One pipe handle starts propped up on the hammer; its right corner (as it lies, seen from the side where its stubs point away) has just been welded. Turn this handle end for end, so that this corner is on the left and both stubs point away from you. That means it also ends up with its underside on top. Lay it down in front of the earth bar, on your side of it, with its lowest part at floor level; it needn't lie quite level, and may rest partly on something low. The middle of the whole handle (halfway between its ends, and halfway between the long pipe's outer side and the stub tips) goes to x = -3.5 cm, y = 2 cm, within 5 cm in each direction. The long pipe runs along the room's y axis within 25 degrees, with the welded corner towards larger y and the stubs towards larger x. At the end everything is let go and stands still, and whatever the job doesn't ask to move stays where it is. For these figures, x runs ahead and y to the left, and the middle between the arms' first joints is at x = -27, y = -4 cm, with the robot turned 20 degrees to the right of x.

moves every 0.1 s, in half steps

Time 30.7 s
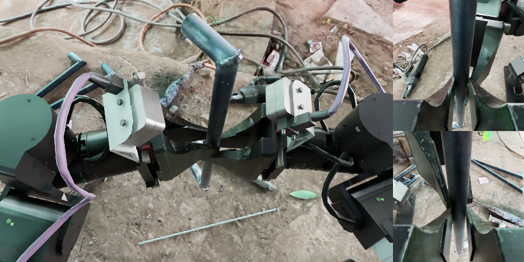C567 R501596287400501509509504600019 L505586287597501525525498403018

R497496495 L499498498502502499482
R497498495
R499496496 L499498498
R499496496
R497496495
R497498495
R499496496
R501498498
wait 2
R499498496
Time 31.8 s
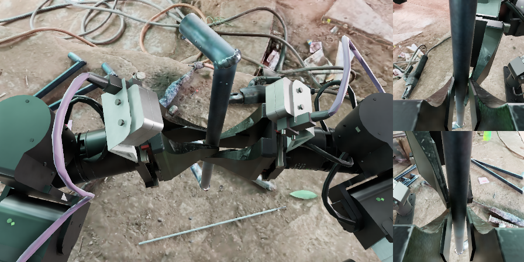C567 R501596286400500509509504600019 L505586287597500525525498403018

hold
hold
hold
R501500498500498500530
R501500498500498500530
R501502498500500500525
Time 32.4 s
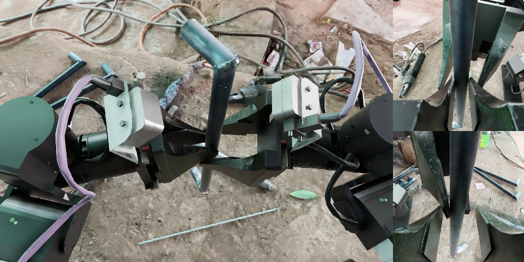C567 R501591286400497508508497600047 L505588286597501524524495403018

R501526496489500495500 L502484501
R500536500485500494500 L501480502506498500490
R501538502484500492500 L501480502506498500490
R501538502484500492500 L501480502506498500490
R510536501483504493500 L501480502506498500490
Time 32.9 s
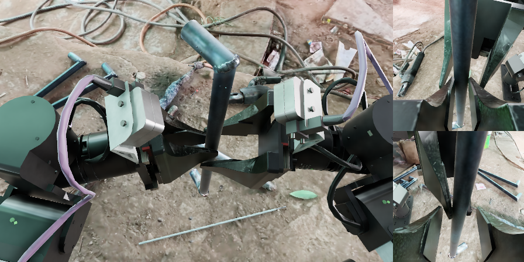C567 R501592286400498508508499600048 L505588286597502524524495403018

R518530501487506494500 L501482502506498500490
R546524506489518495500 L498486508504496499490
R571512506493526496500 L497494512502494501490
R592508518492534498500 L494500521497490505490
R602510529490538497500 L492502531494486507490
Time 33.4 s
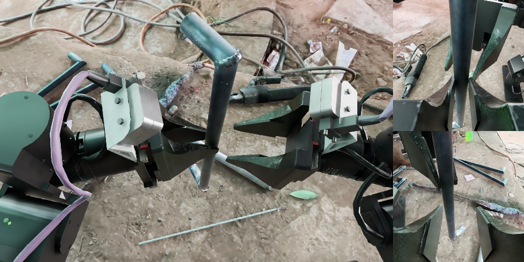C567 R513593290403500526526502597048 L504585287597502524524497403018

R601520549485540496500 L486508544490478514490
R596524561482538497500 L480518553485474517490
R582518571486534498500 L470534560479468525490
R574508582490530499500 L461550560475464531490
R556500579494524498500 L451568553471464540490
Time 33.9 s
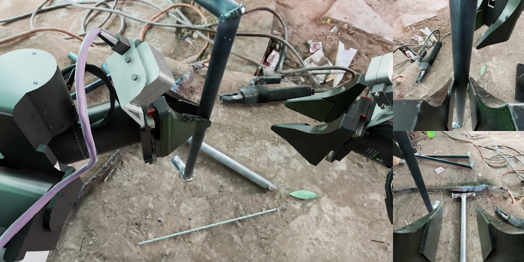C567 R532597304414505551551513585048 L501586297591516539540494409018

R547492574501522498500 L443580543468466543490
R531486554505516497500 L438592525464472550490
R526476542509514496500 L435602512461476552490
R519472530513510497500 L433610488456484557490
R515474523513508497500 L431616471452490558490
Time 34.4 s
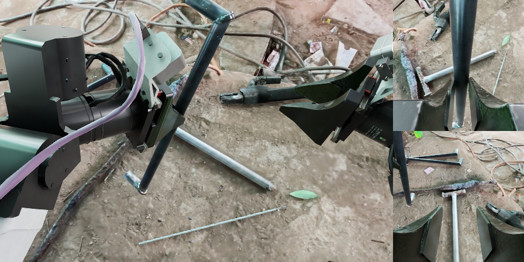C567 R536599311418507557557518580048 L492599303575547547557493418018

R510476517513506497500 L432618451449498561490
R508478517511504497500 L434618437445502560490
R509480515511504497500 L440618420443510559490
R509480515511504497500 L444618409440514556490
R507480512509504496500 L455622395438520556490
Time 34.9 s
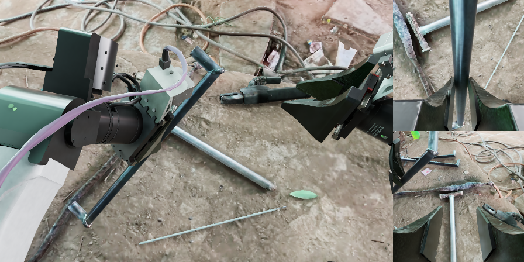C567 R536598312419506558558516580048 L481618298550581531560493420018

R506484510507502498500 L459624388436522555490
R503492505 L465638383436524553490
L464652377435522551490
L467654382440518546490
L471648391448514542490
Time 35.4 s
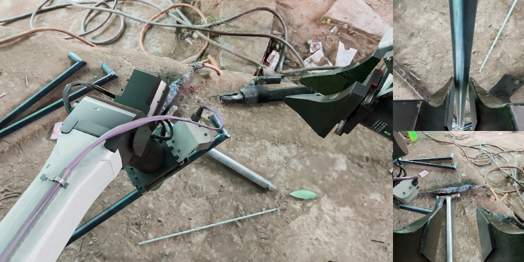C567 R537595313419505559559513580048 L479643284527596500549486414018

L474630410460510533490
L477618424468506529490
L473598431473502524490
L470588432474498522490
L466574433472496520490
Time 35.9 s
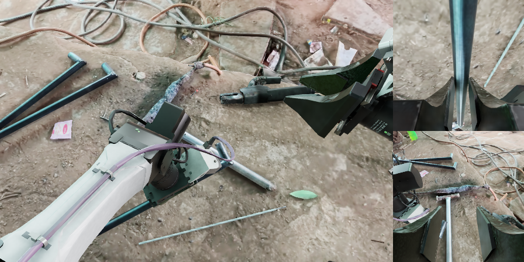C567 R537595313419505559559512580048 L480661281520598495544486411018

L465566431472494520490
L463556428470494519490
L462550426470496519490
L466542427471496517490
L467536429471496515490
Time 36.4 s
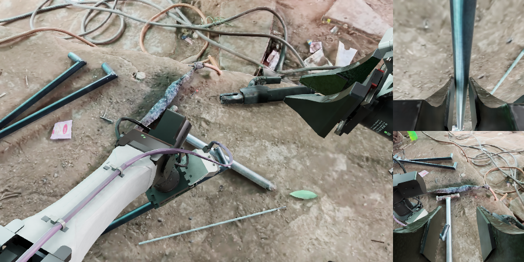C567 R537595313419505559559512580048 L480668281518598495545487412018

L468530427471498515490
L468528427471498515490
L466526425469498517490
L466524425469498517490
L466524425469498517490
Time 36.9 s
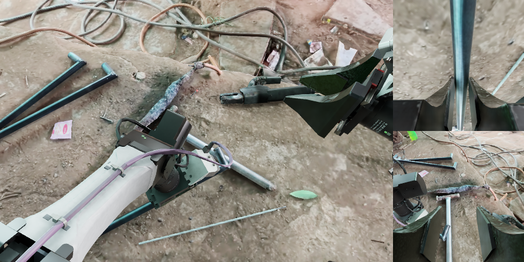C567 R537595313419505559559512580048 L480668281518598495545487412018

L468524427471498515490
L468520432471498515490
L472514441476498512490
L478508451479496511490
L482504460481496508490
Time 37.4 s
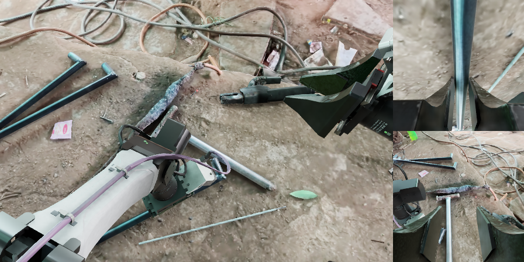C567 R537595313419505559559512580048 L477671276514598489546484413018

L487498470486498507490
L487498470486498507490
L487498472486498507490
L488498474488498505490
L492498481493500504490
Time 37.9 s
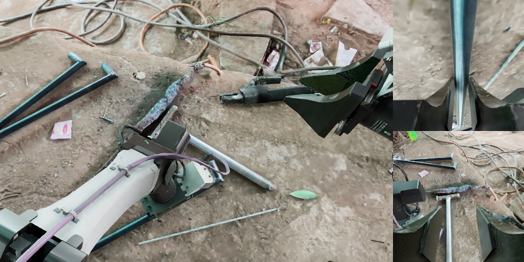C567 R537595313419505559559512580048 L476671273512598484547480414018

L496498491
hold
L503498505
L504496507
L504496507
L504498507
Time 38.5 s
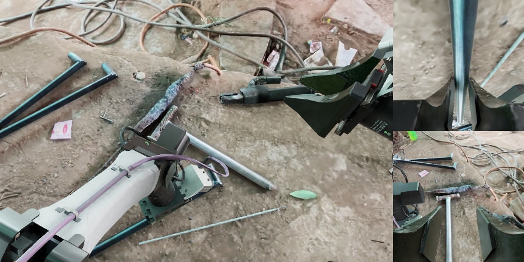C567 R537595313419505559559512580048 L475671272511598482548479415018

L504496509
L502498509
L502498509
L502498509
L498496506505500497526
L496494501503500497526
L496492501505500497522
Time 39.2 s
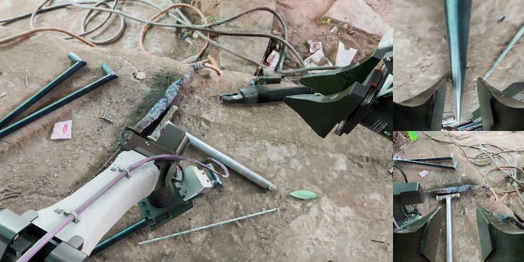C567 R537596313419505559559512580048 L475671270510598480548478415042

L498494506507500496500
L499482512507502496500
L499468518507502496500
L496430524507502496500
L495392536510502494500
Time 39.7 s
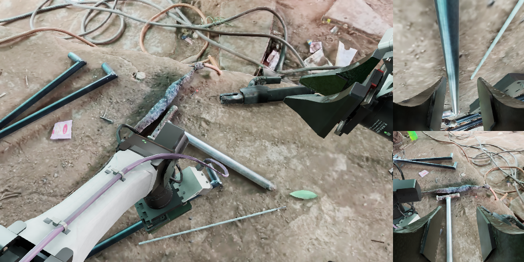C567 R537596313419505559559513580048 L474665270510597479548477415043

L488366536512500495500
L481356524507500496500
L478380506
L478404498
L483444495
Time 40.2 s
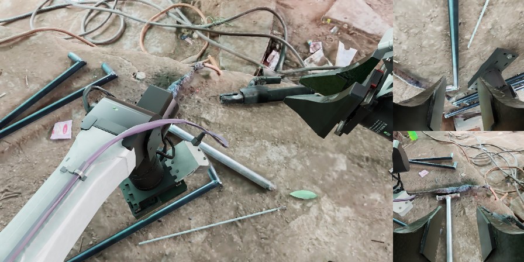C567 R537596313419505559559513580048 L472641273512598481548478415043

L489470503
L493486511507502498500
L497492518509502496500
L500492523512502495500
L500492525514500495500
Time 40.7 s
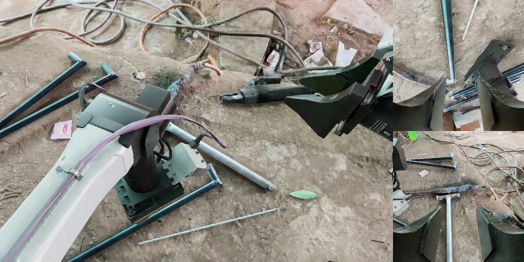C567 R537596313419505559559513580048 L471639271510597478548476415043

L502494523511500497500
L503496519511500497500
L504500516507500498500
L503502513507500498500
L503504511
